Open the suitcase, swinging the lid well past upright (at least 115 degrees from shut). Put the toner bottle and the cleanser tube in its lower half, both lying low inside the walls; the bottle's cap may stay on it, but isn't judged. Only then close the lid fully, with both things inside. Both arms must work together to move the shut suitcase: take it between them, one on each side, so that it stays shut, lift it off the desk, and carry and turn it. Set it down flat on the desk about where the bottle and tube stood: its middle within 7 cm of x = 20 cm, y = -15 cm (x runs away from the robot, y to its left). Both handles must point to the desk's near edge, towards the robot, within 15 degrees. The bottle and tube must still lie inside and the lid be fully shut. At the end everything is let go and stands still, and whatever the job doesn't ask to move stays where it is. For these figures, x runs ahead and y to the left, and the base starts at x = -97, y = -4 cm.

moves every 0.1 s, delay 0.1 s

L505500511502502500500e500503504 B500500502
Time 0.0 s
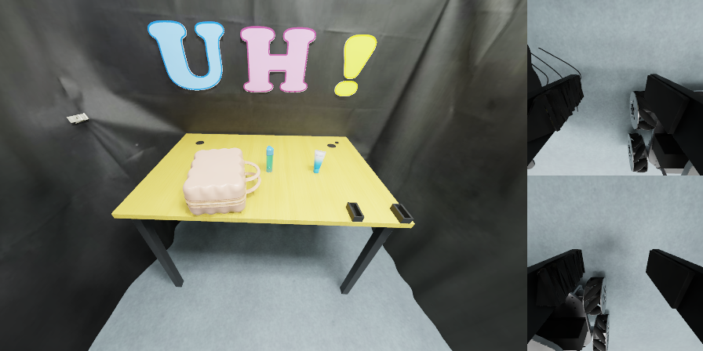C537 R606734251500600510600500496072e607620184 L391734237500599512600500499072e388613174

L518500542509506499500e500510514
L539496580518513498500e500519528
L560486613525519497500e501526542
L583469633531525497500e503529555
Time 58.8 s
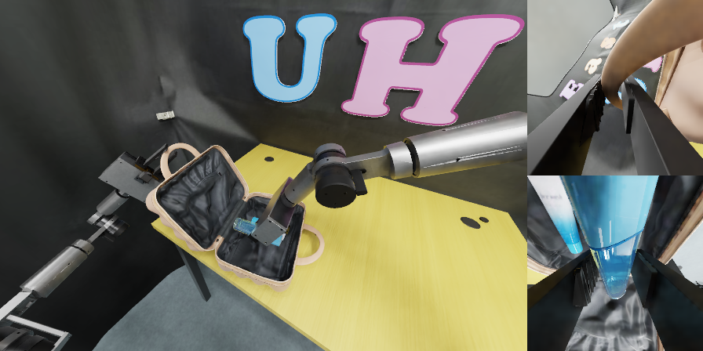C536 R496608328458589518460500408036e586508290 L437561363577443528557582511018e374612271

R500514499
R500514499
R500514500
R501514500
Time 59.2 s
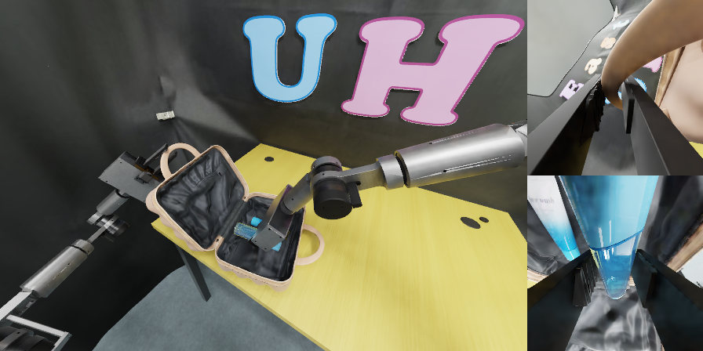C536 R496614328458589518460500408036e585511291 L437561363577443528557582511018e374612271

R501512500
R500512500
R500513500
R500514500
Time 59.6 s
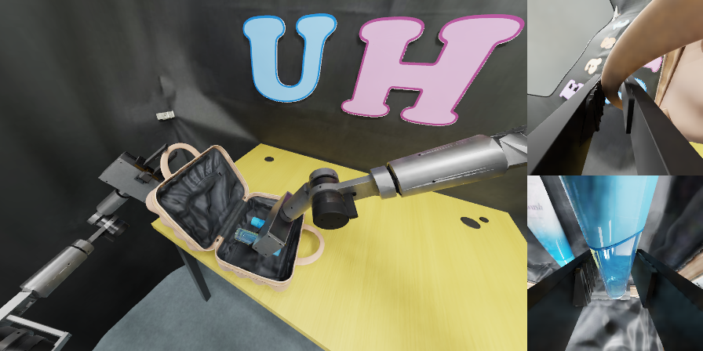C536 R496619328458589518460500408036e583513292 L437561363577443528557582511018e374612271

R500514500
R501514500
R501513500
R500510500
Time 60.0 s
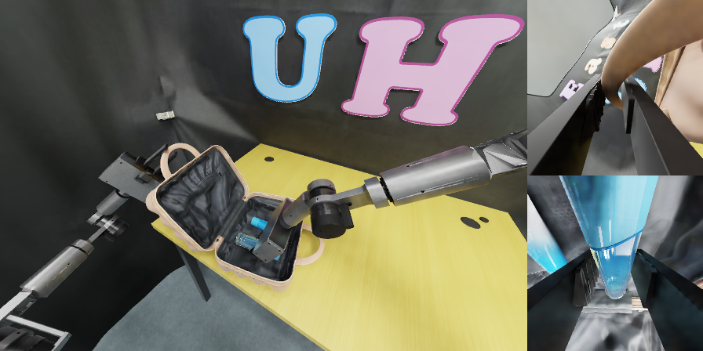C536 R496625328458589518460500408036e581516293 L437561363577443528557582511018e374612271

R500507500
R500505500
R500504500
R500502501500500500518
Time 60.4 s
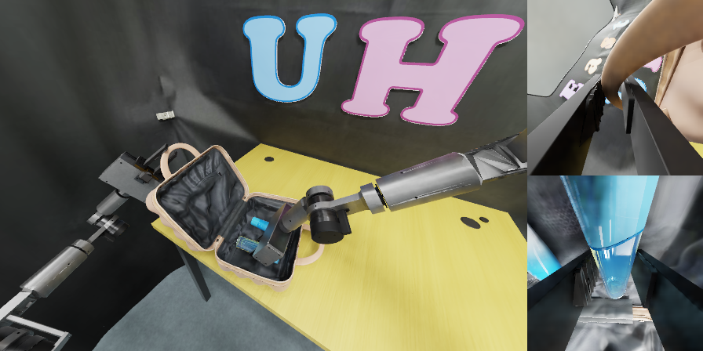C536 R496628328459589518460500408036e580517293 L437561363577443528557582511018e374612271

R500500501500500500518
R500499500500500500506
hold
hold
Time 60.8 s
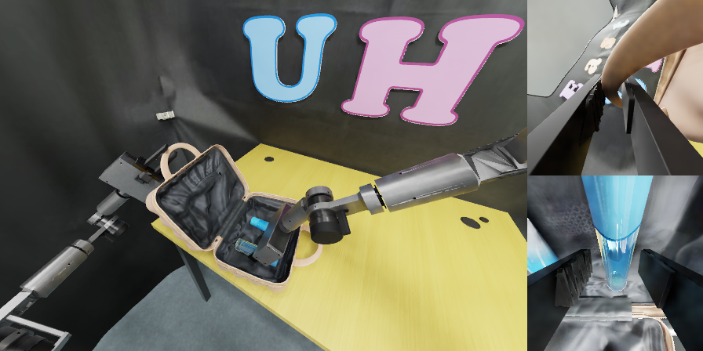C536 R496629328458589518460500408054e580518293 L437561363577443528556582511019e374612271

hold
R500493500
R500487500
R500485501
R500484501
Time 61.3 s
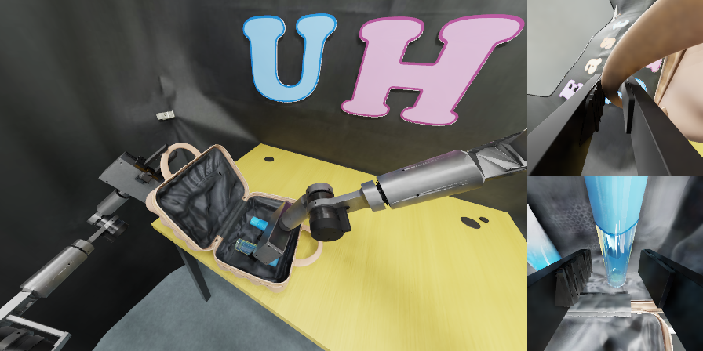C536 R496626328459589518460500408054e581517293 L437561363577443528556582511019e374612271

R499484500
R499489500
R499489500
R500486500
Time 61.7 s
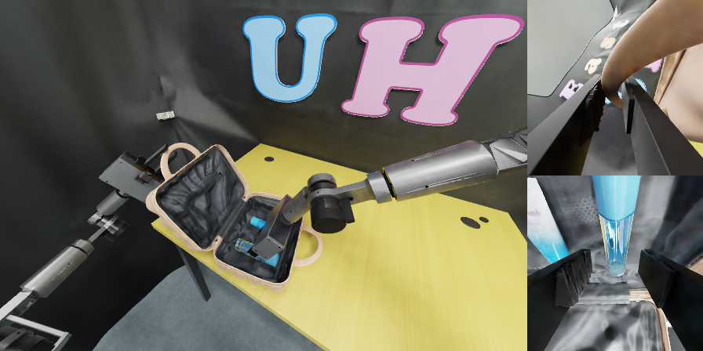C536 R496621328459589518460500408054e583514292 L437561363577443528556582511019e374612271

R500485500
R500485500
R500485501
R499484501
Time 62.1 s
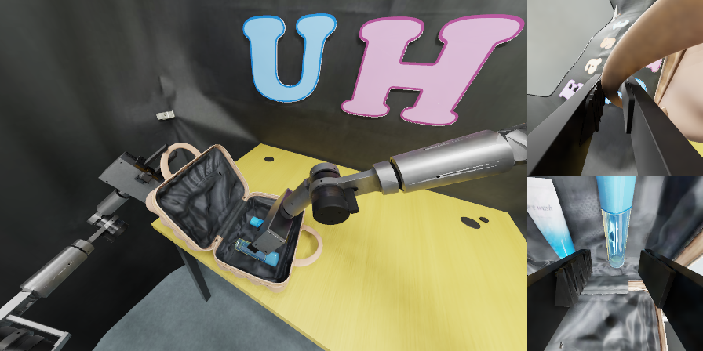C536 R496615328459589518460500408054e584512291 L437561363577443528556582511019e374612271

R499489500
R499490500501500500518
R500487500500500500518
R500484500500500500505
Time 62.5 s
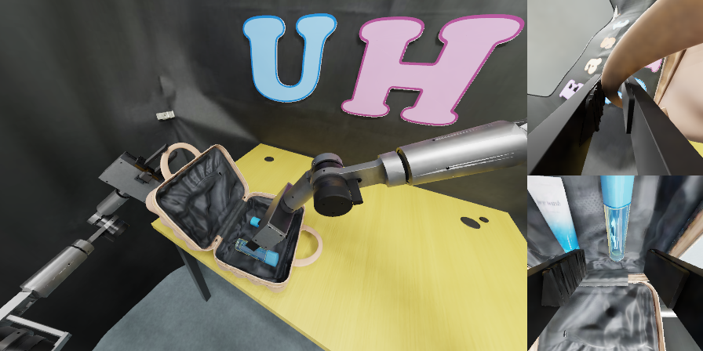C536 R496611328459589518460500408069e585509290 L437561363577443528556582511019e374612271

R500485500
R499485501
R499485501
R500490500
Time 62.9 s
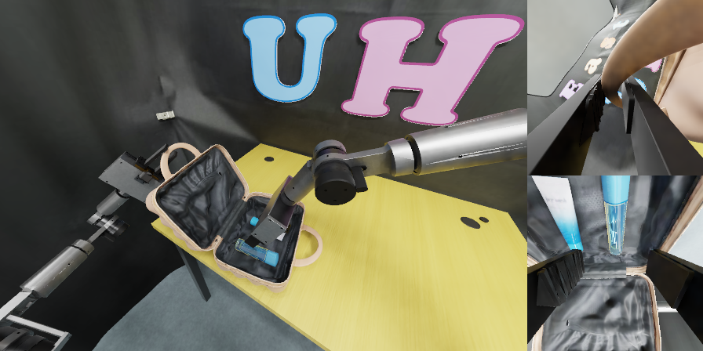C536 R496605328459590518460500408072e587507289 L437561363577443528556582511019e374612271

R500495500
hold
hold
hold
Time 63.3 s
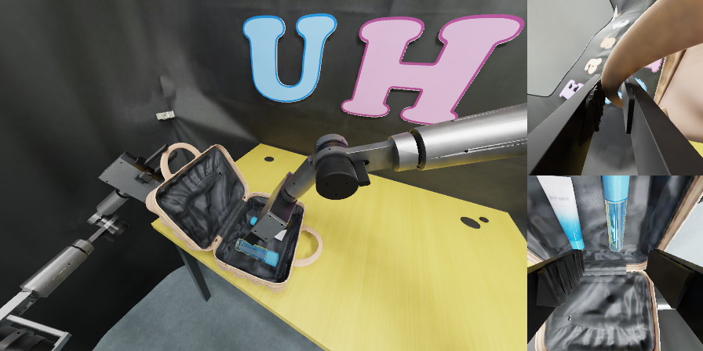C536 R496603328459589518460500408072e588507289 L437561363577443528556582511019e374612271

R503496503501498500500 L505496498501500503500
R507493506502496500500 L510493496502500505500
R509492508501496500500 L511492495502501505500
R509492508501496500500 L511492495502500505500
R508491509502496500500 L512492495502500506500
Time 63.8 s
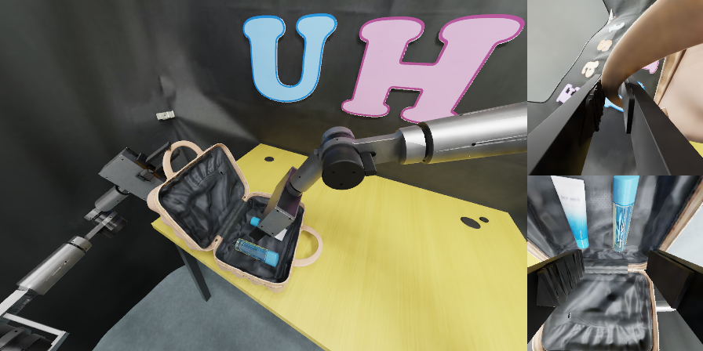C536 R499601331458589517465502406072e591507289 L441558362580447527552585513019e373611271

R509491508502495500500 L512492495503500506500
R508492508501496500500 L510492496502500505500
R508493508501496500500 L511493495502500505500
R508493508502495500500 L512494495503500505500
